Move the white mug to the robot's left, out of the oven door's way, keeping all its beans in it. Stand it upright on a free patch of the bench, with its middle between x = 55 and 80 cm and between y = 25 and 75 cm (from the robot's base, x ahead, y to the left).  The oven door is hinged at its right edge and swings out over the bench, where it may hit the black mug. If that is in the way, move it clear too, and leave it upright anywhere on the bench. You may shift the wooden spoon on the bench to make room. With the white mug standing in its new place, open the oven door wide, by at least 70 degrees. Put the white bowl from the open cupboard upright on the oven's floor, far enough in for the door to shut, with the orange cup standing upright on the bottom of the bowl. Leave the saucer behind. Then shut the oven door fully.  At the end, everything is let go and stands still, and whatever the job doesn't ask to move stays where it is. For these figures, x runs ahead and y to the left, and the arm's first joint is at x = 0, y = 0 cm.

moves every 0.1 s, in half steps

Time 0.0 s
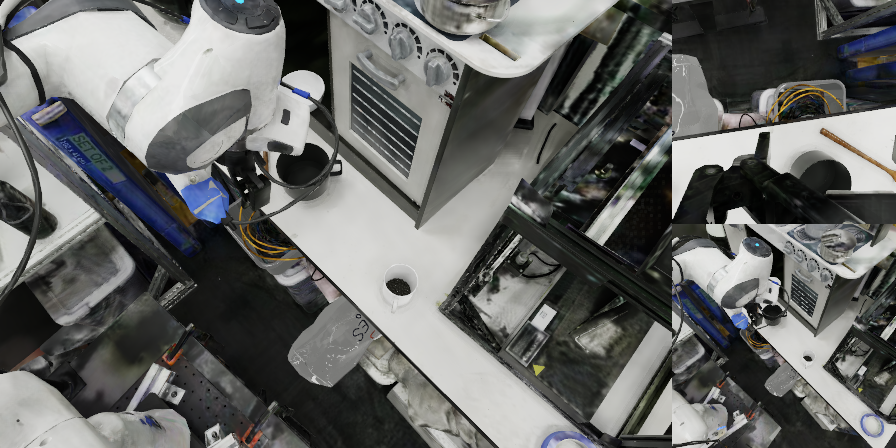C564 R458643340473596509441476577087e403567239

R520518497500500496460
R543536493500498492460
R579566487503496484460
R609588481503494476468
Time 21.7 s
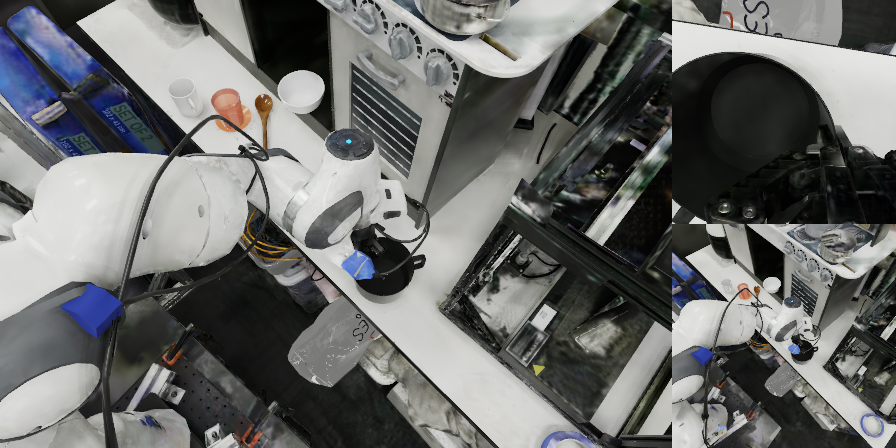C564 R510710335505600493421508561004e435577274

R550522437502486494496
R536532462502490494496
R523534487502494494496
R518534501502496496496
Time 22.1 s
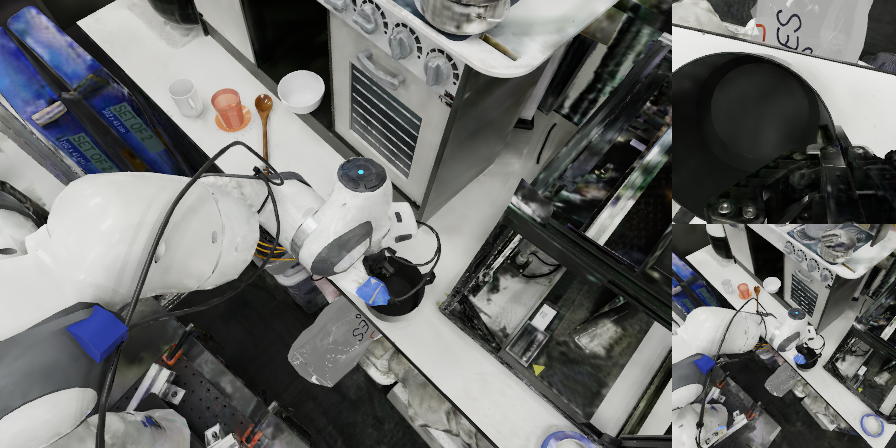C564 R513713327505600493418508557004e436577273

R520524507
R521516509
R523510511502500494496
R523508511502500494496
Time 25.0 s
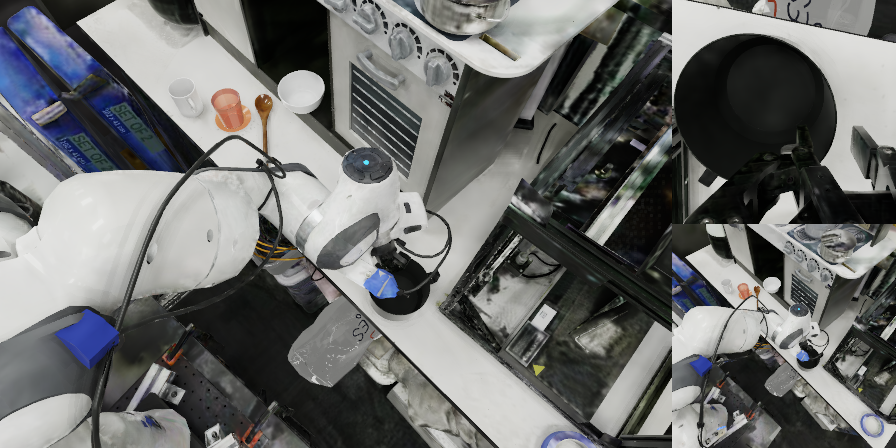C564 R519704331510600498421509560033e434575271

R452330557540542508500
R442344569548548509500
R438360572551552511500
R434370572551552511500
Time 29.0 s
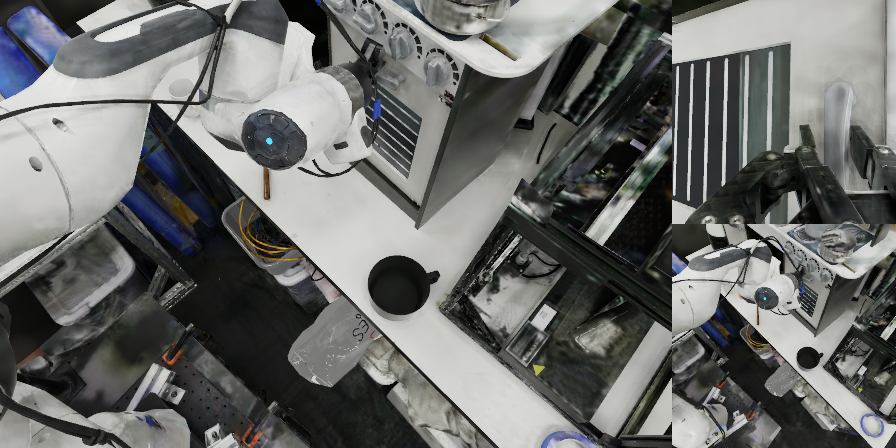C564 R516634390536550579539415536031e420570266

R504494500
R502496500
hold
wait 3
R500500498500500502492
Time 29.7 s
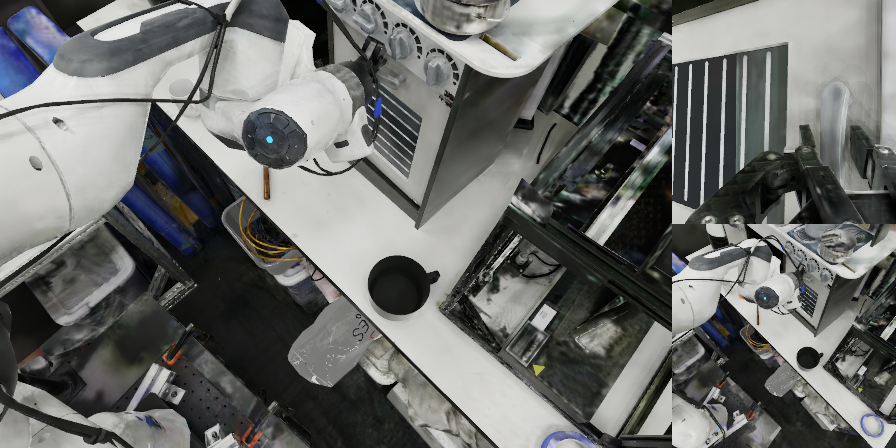C564 R517634391537550579539415535030e420570266

R498500498500500502492
R498500498500500502482
R498500498500500502488
R498500498500500502479
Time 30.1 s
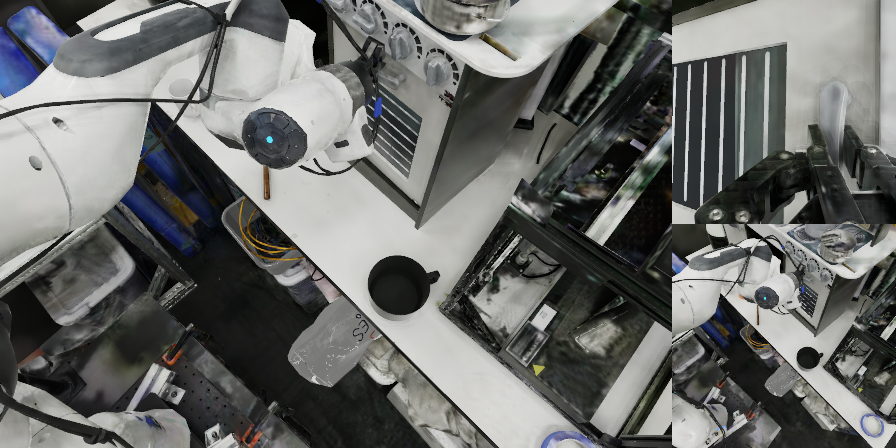C564 R517633391537550579539415535019e420570266

R500500500500500500481
R500500500500500500481
R500500500500500500481
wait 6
R491500485498492498490
R480500471496484496490
R471500456494476492490
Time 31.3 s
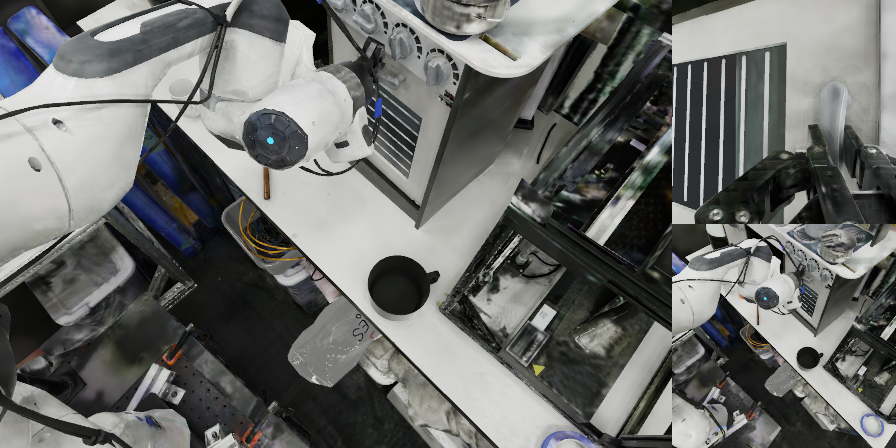C564 R516633390536550579539415536019e420570265

R463500442495468490490
R460500429493464486490
R461500423493464486490
R465500418493464484490
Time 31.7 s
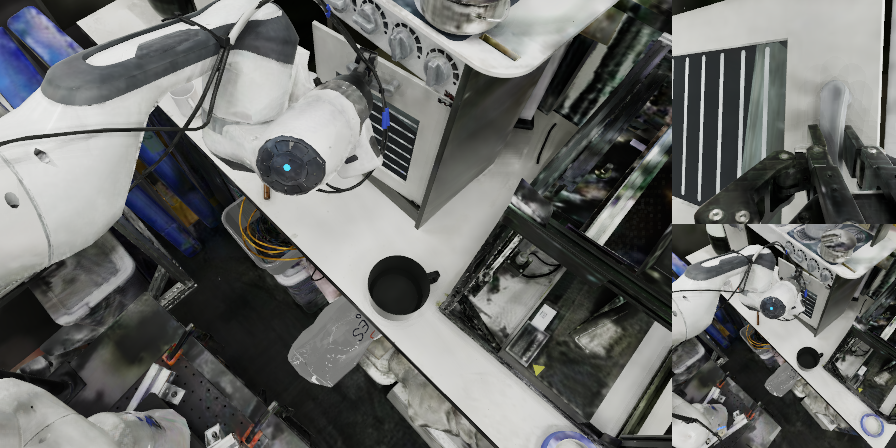C564 R512633385526549583529414542019e418568259

R469500414493466484490
R473500412495466484490
R479500411495468484490
R485500409495468484490
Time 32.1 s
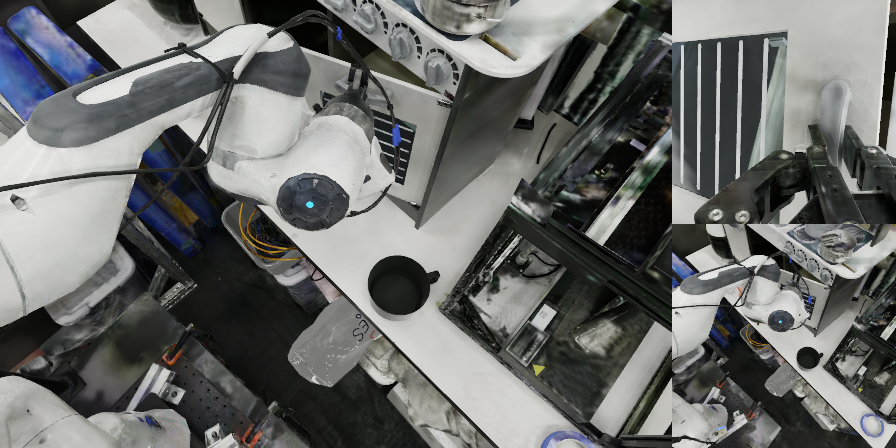C564 R509633377515549586517413546019e415567251

R490500407495468484490
R496500408495470484490
R502500408495470484490
R507500410497470484490
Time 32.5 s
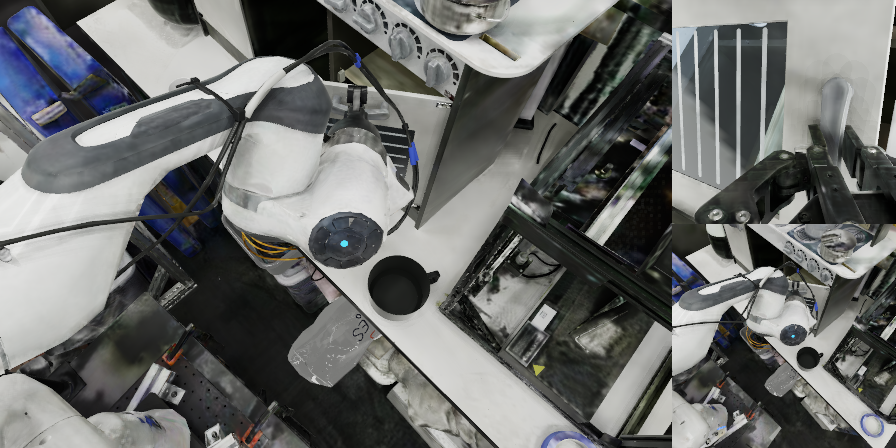C564 R508633368504549587505413549019e414567246

R513500413497472484490
R519500415497472484490
R523500417497472482490
R529500422499472482490
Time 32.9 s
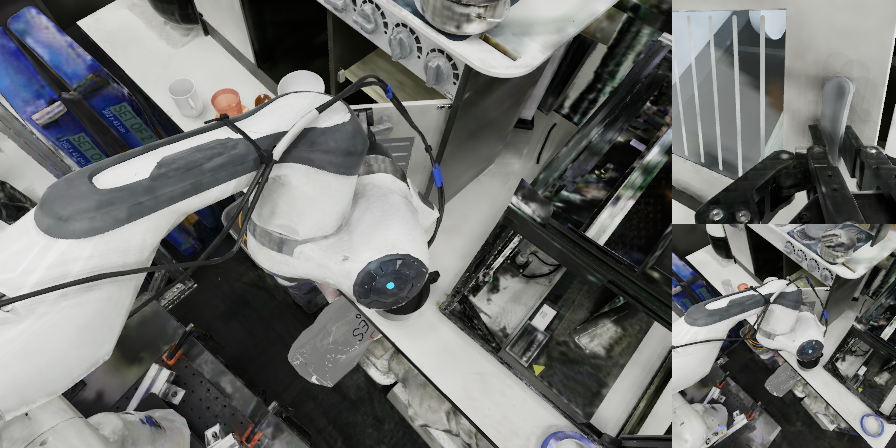C564 R509634357494549587493413548018e414567244

R531500426499472484490
R534498434499470484490
R536500442497468484490
R537500448499468486490
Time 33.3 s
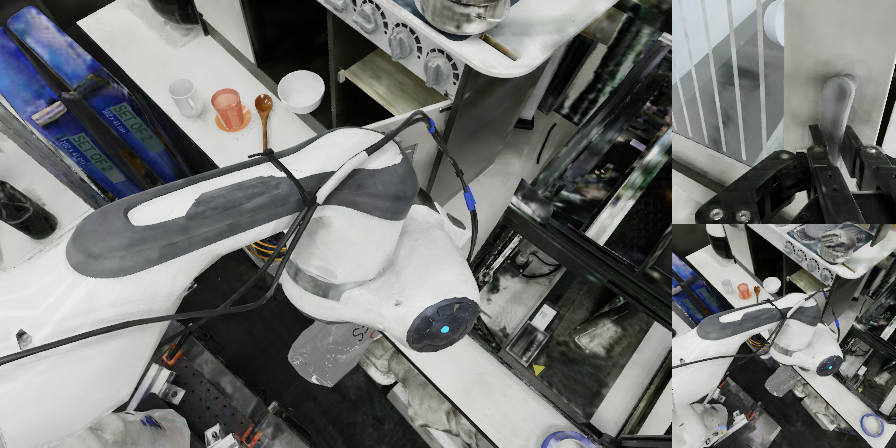C564 R513633348486548586481413546018e417567244

R539500450499468486490
R543500455499468486490
R545500457499468486490
R534500470497476488490
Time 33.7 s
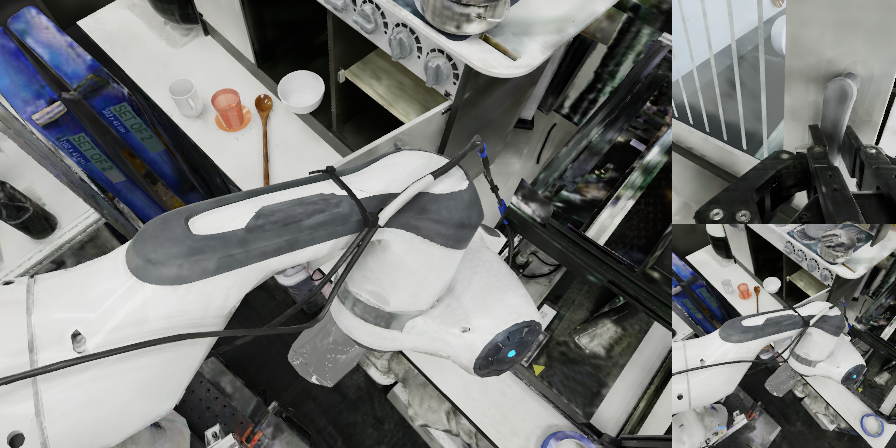C564 R518633342477548585470414541018e423568248

R525500481496484492490
R515500491496492494490
R510500495496494496490
R510500497496496496522
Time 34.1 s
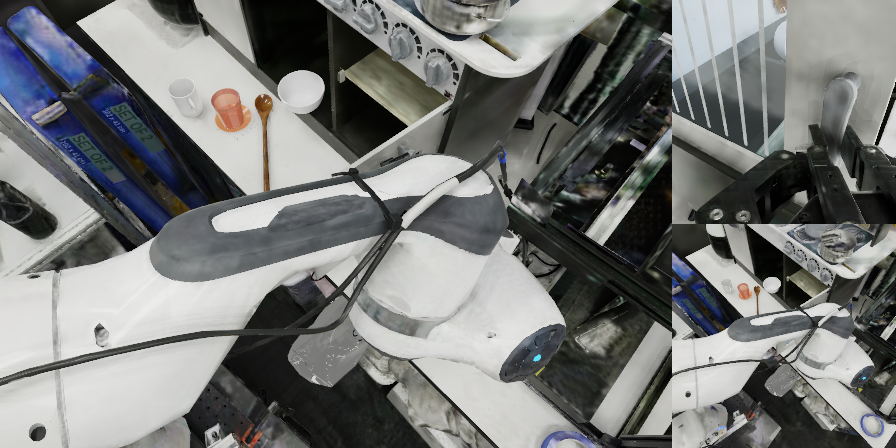C564 R519633340474549584468414540018e425569250

R508500498496496496522
R508500498498496496521
R500504496498498500513
R492510494
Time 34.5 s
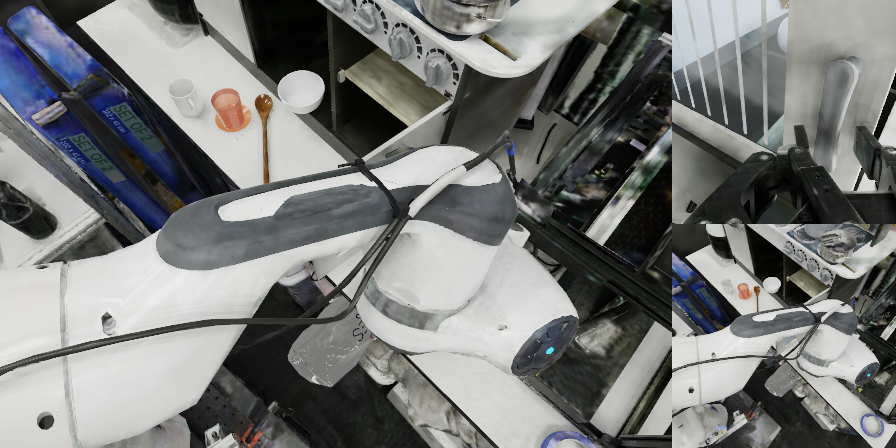C564 R522633341475550583465416540039e427569251

R488508493
R486502495
R488500497
R490500497
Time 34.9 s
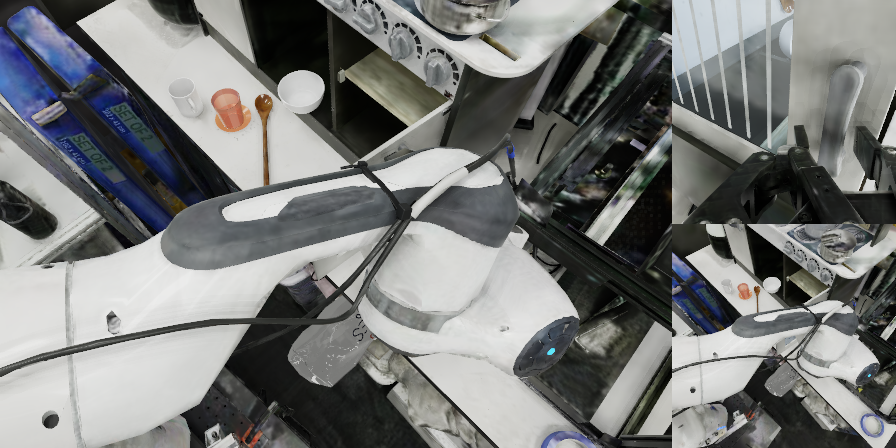C564 R521633340474550583465416541039e427569252

R492500498
R492500498
R492498500
R494496500
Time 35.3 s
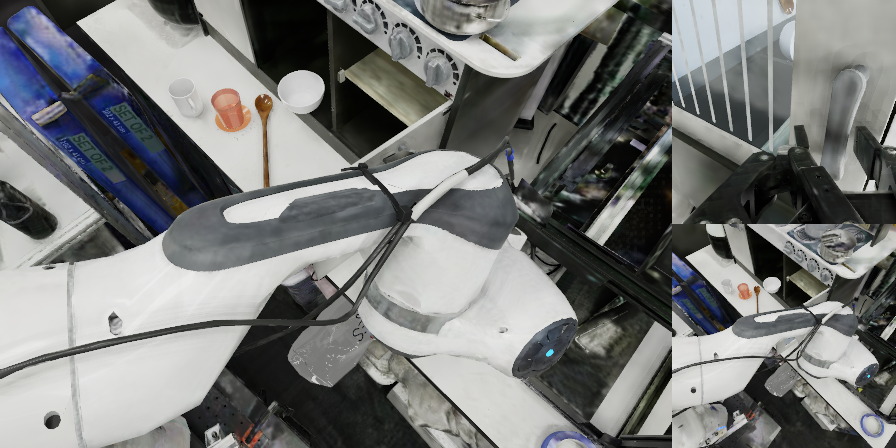C564 R521634340474550582466415541039e427569251

R494494500
R496494500
R496496500
R498498502
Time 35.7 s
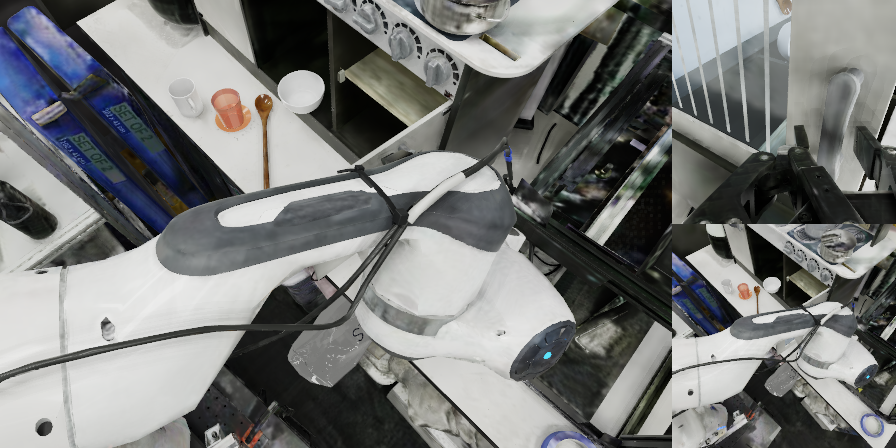C564 R520633340474550583466415540039e426569251

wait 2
R504502502
R504502500
R506502500
R513488477
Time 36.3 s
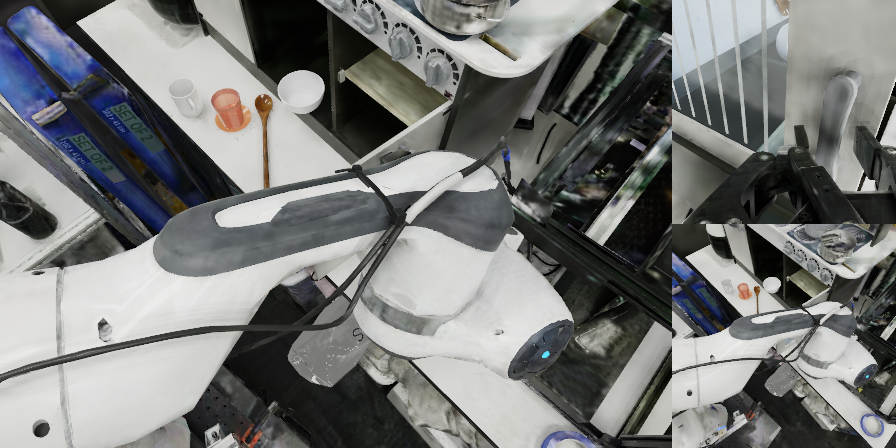C564 R520633340474550583466415540039e426569250

R521472453
R528438438486508499500
R530404434474514498500
R524382461458524495500
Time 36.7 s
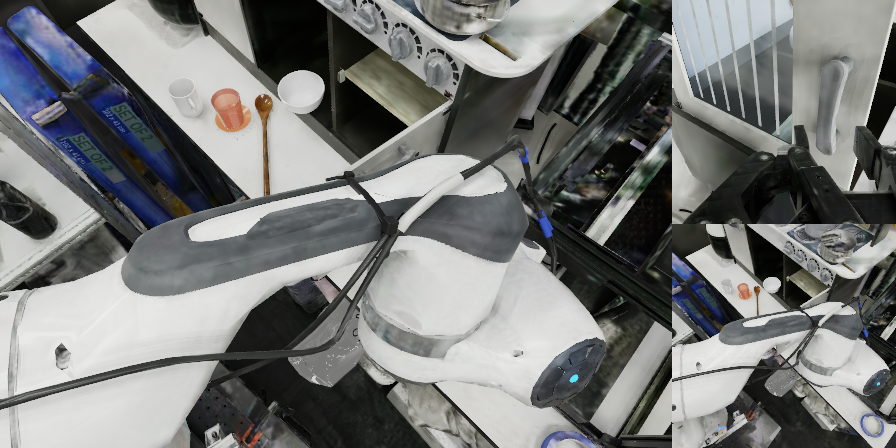C564 R524627331479557579467419549039e423568247

R519374489448530493500
R493394544445526485500
R469418588445518477500
R442462625454502471500
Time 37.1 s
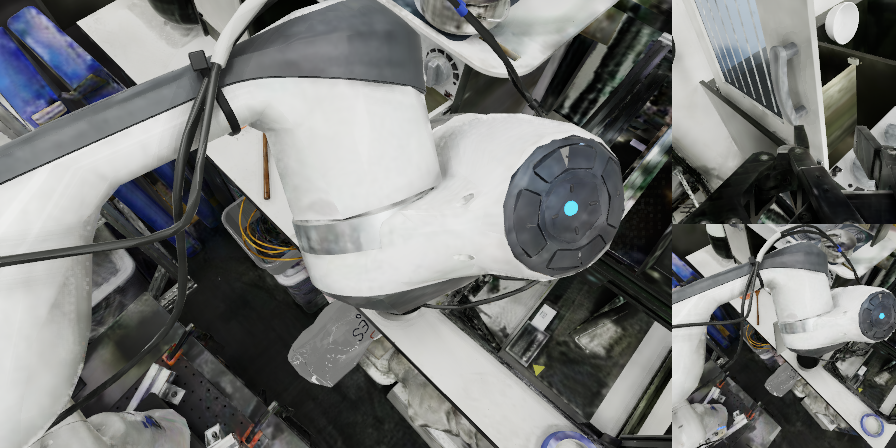C564 R521610335493578562467439573039e416567244

R425496642464488468500
R419526643472480468500
R416540637476476468500
R416560629480474471500
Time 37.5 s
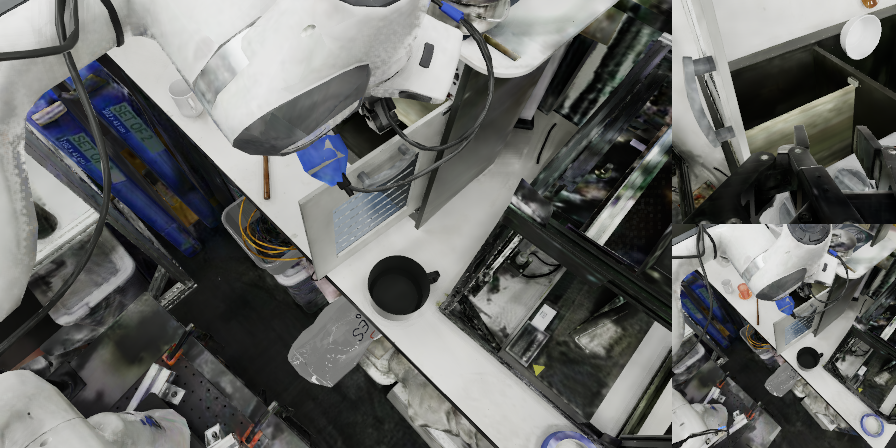C564 R506611357502587549450459576039e413567247

R416574627484472471500
R419594619488472473500
R419606613492470473500
R421622605495470476500
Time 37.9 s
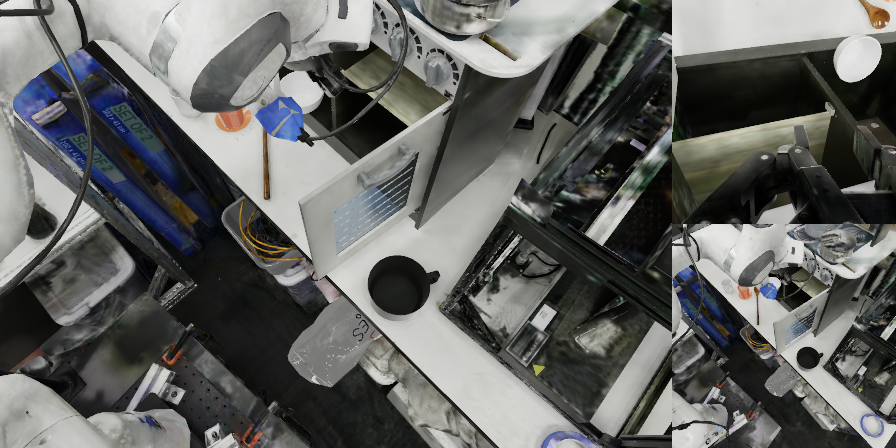C564 R491622376509589545434472569039e412567251

R424630598499470478500
R426638592501468478500
R427640588501468478500
R427640588501466478500
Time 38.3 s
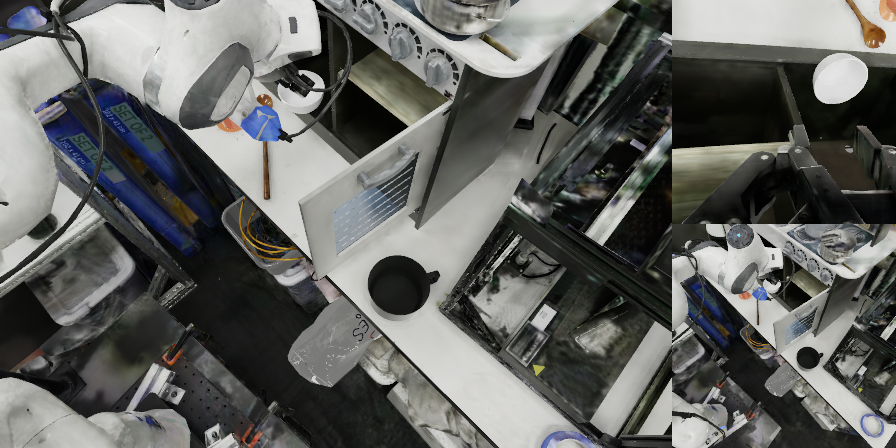C564 R478641391512587548421479558039e413568257

R426640592501466478500
R432640596504462474500
R440642603504460472500
R453646609508454468500
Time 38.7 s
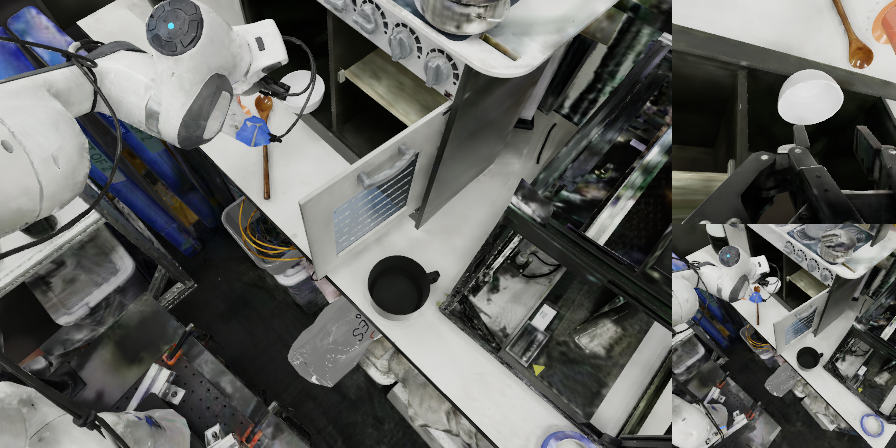C564 R465659405514584553410489541039e416570268

R465648616510450465500
R485642617512444461500
R501636618514442461500
R515622619514444461500
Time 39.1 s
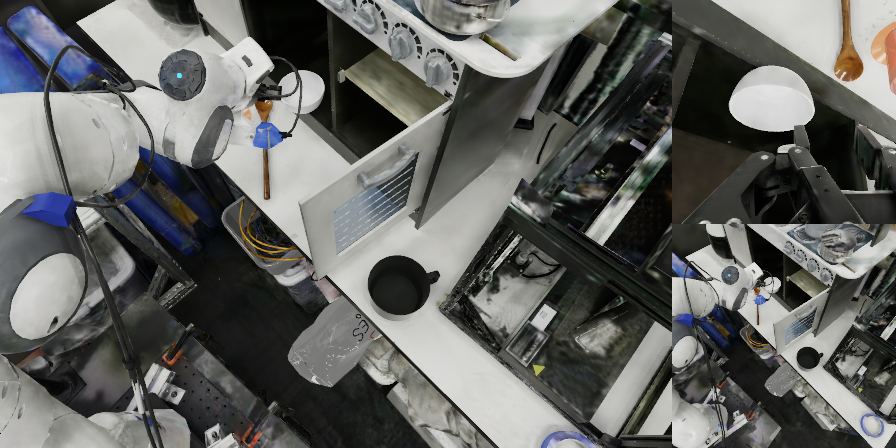C564 R458678419513577563401506513039e423578284

R529614618516446463500
R532596604514454469500
R531584590514462475500
R526558564509476485500
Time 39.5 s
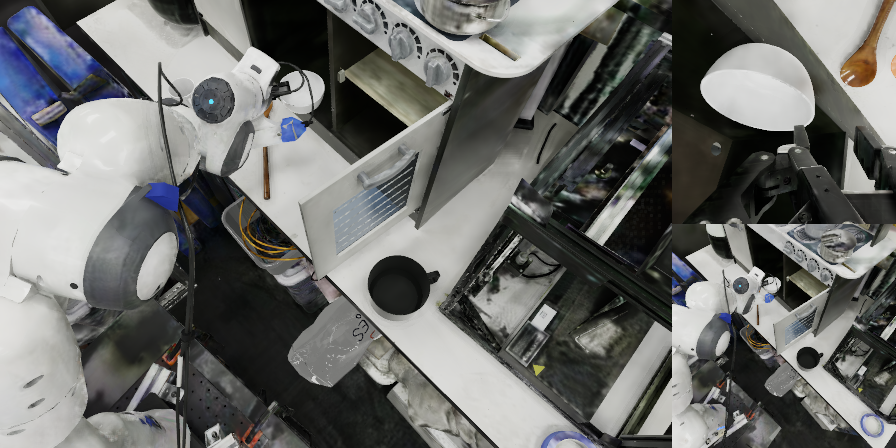C564 R460690432509570571403521492039e435589295

R521538543505486490500
R514524527502494496500
R511518519
R509518513
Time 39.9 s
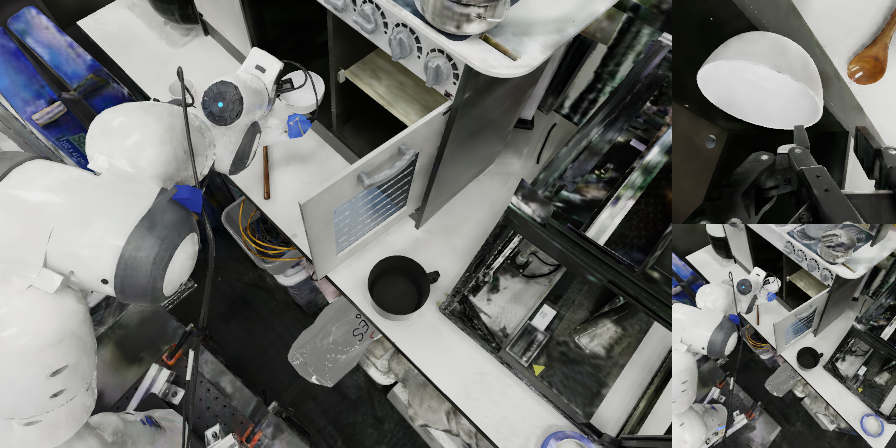C564 R461691435508568573403523489039e438593298

R511522509
R512524505
R510518505
R506510502
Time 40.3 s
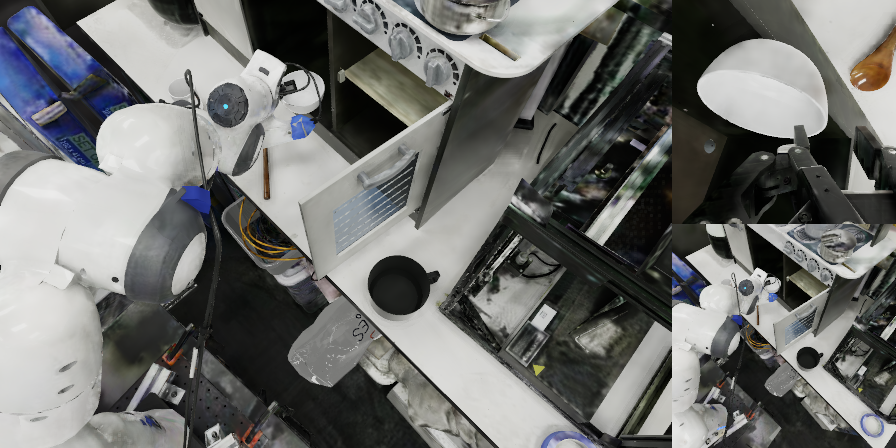C564 R462694436508569572404524488039e439595299

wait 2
R498496498
R496498498
R496498498
R496498498
R498498496
R498498496
R498500496
R498500496
R500520508
R503540518
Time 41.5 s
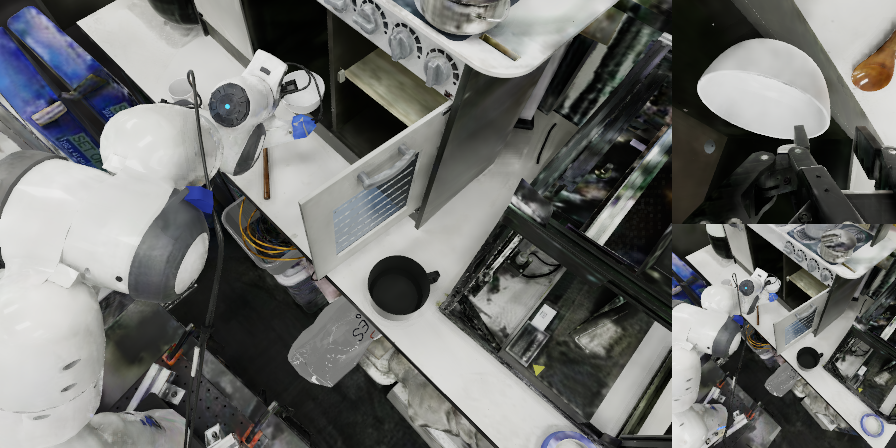C564 R462694436508569572404524488039e440596300

R504550526498500498500
R508554533
R510546535
R510536533
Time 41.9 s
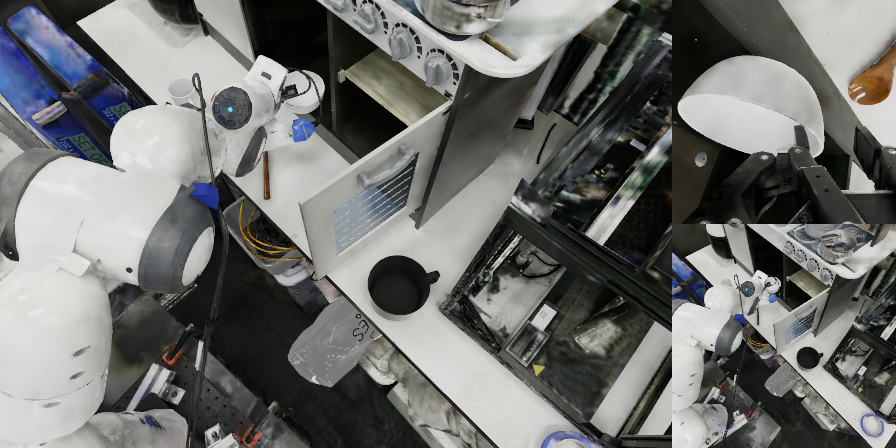C564 R462700438508570571404523487039e440600303

R512524527502500498460
R513516521502500498460
R511510517502500498464
R509508513502500498474
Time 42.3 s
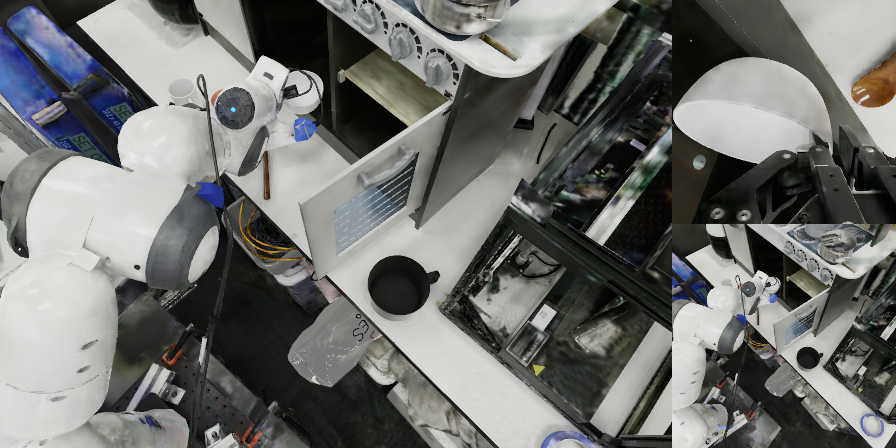C564 R462702440508569572404523487012e440602304

R507508510500500498483
R508508508500500498493
R504496502500500498494
R500484496500500500494
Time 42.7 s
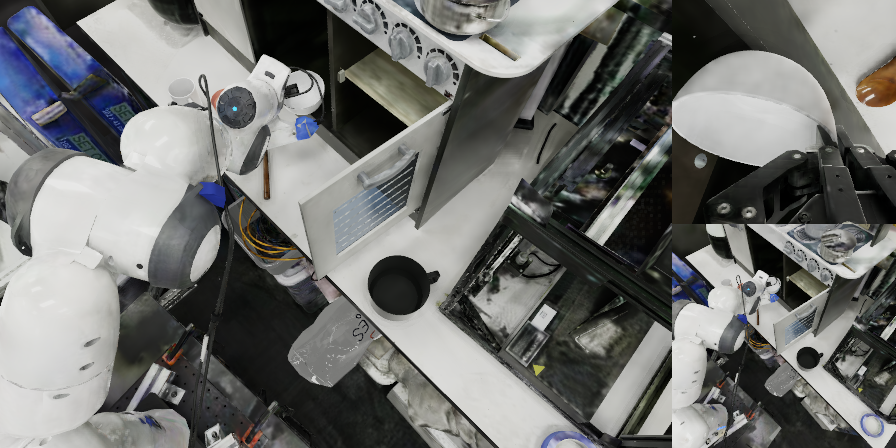C564 R463702441508569572404524487006e440603305

R499474490500500500494
R499464486
R497466486
R497470484
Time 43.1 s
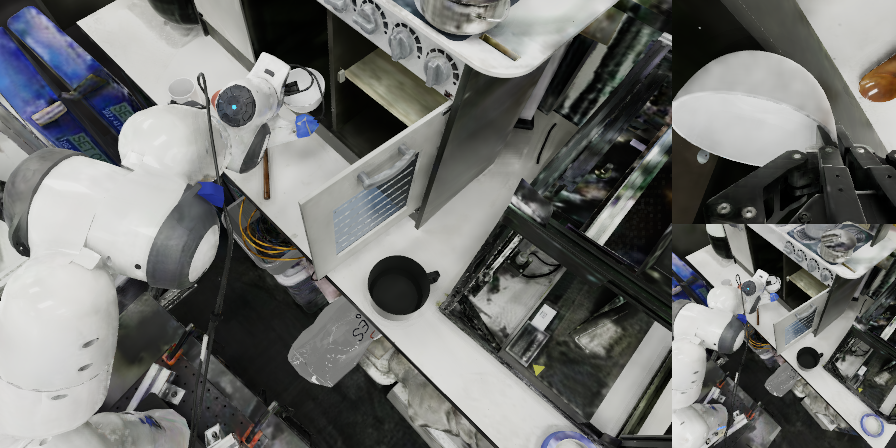C564 R463700442508568572404525488006e440602305

R495476484
R495482482
R495484482
R495484482
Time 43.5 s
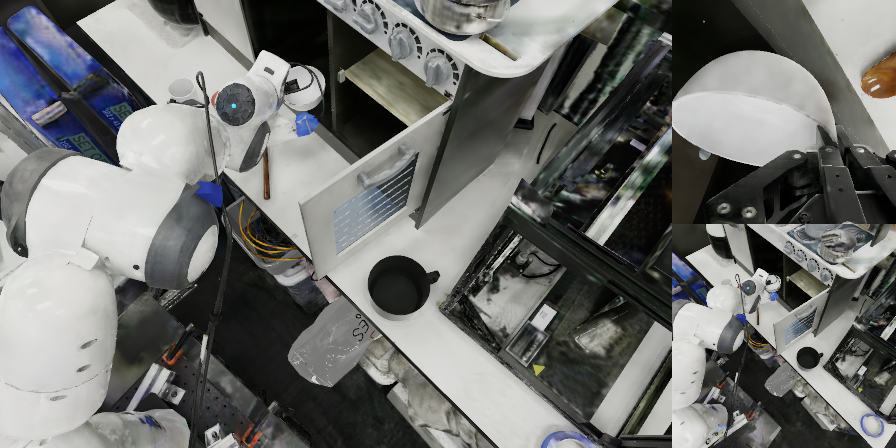C564 R464699442509568573404525488006e440602304

R493486482
R493492482
R493496486
R496500492
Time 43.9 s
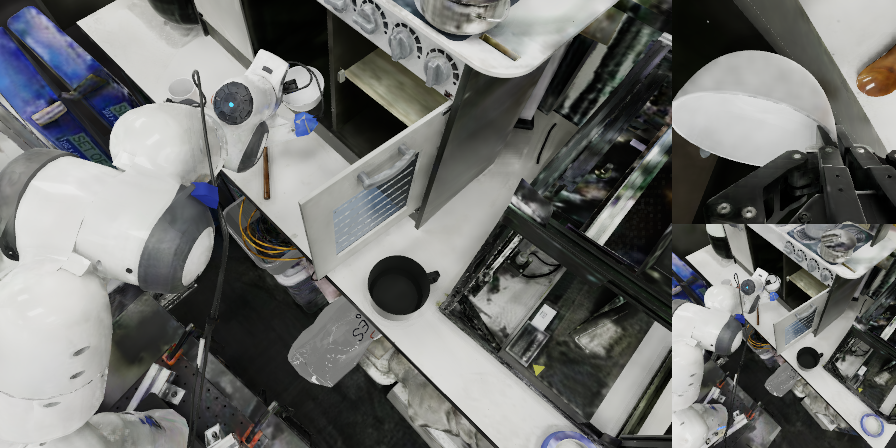C564 R463697440508569572404525487006e440599302

hold
hold
R500502504
R500502504
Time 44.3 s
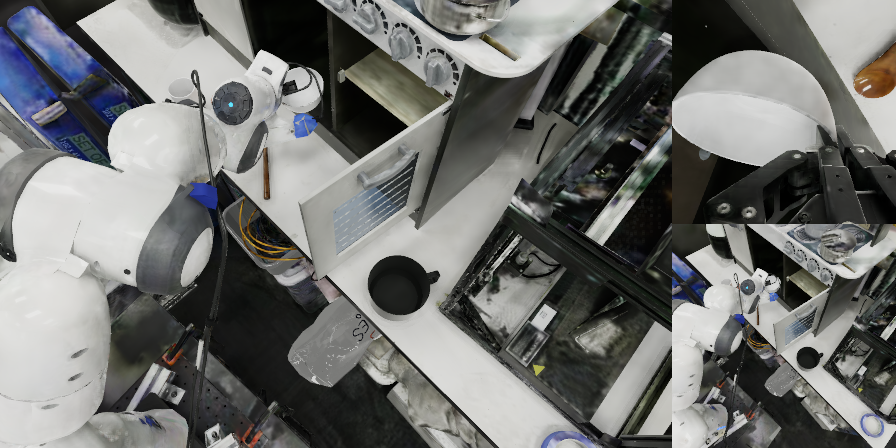C564 R463697439508569572404524487006e439598302

R500500506
R500500504
R502500504
R502502504
R502500504
R502502504
R487486485
R472472464
R452450425500504500494
R441428388500508500494
R471428350498522502494
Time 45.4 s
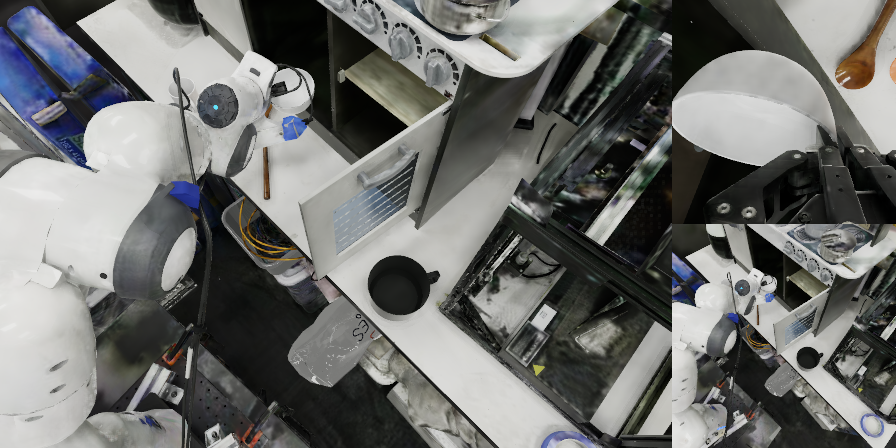C564 R457692433508569572403523488006e436592297

R507436322496536506494
R561460317494552508494
R601482322494562508494
R624494343495566510494
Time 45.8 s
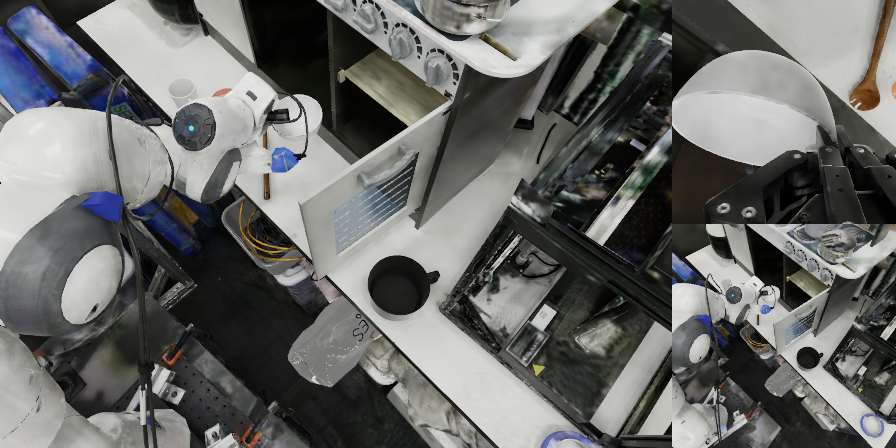C564 R465688410521573565402518511006e426580286

R630502364497568510494
R634506404497560510494
R632510438498550508494
R623514483498536506494
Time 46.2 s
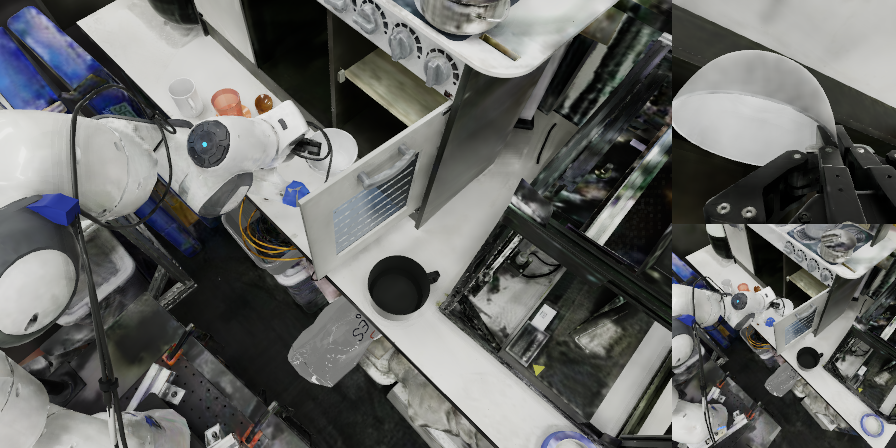C564 R486690394535576555409514539006e420578286

R623516521500526504494
R619520557502516500494
R615526581502510498494
R615530593502506498494
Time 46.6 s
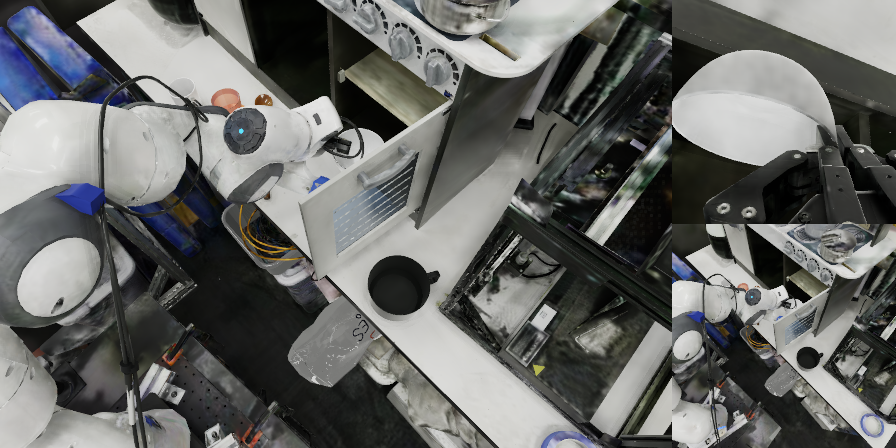C564 R501692398538577551412512546006e424583292

R614532601
R608530601
R600530598
R577530581
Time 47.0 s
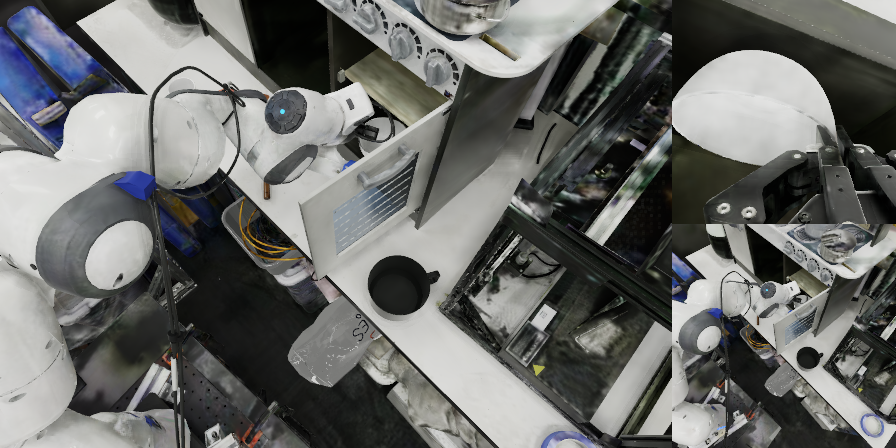C564 R515695408538577550413512547006e430592301

R556528566
R539528550
R528528542
R520520533
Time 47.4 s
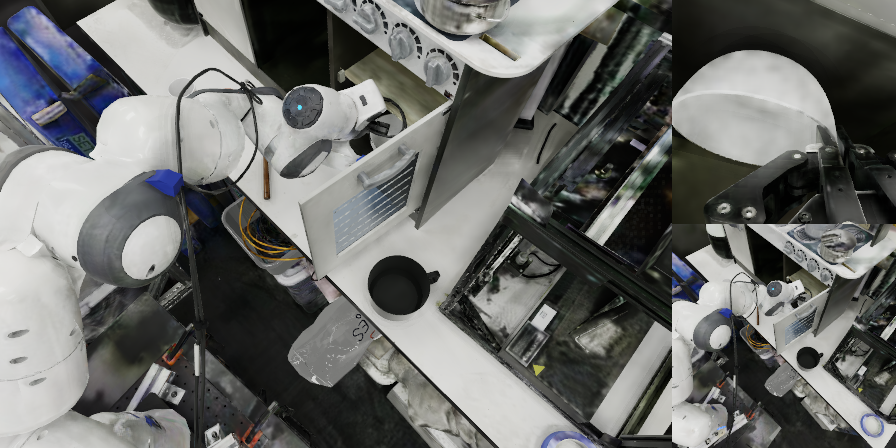C564 R520700414539577550413513548006e434599305

R515512525
R511504521
R507500516
R505500514
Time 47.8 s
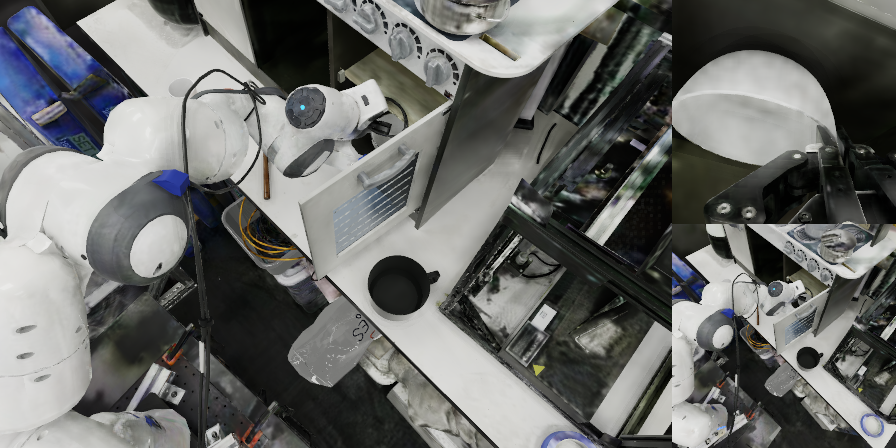C564 R521700415539577551413513548006e434600306

R505502514
R505502512
R506502508
R504502504
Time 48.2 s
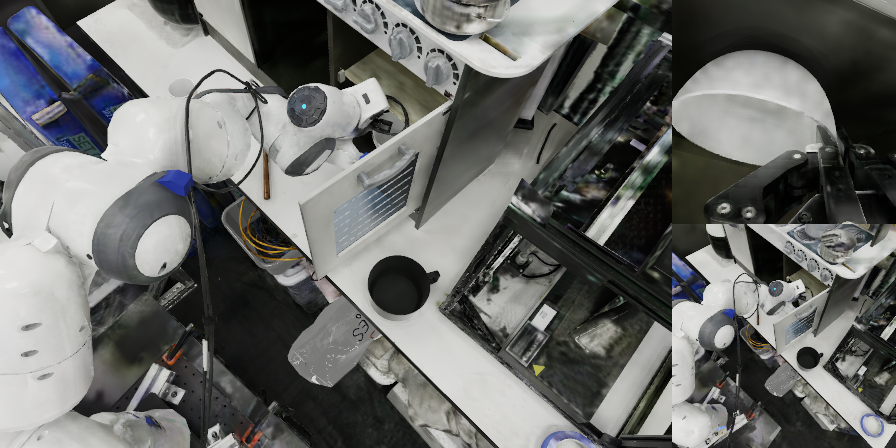C564 R522700416539576551413512548006e435601307

hold
hold
hold
hold
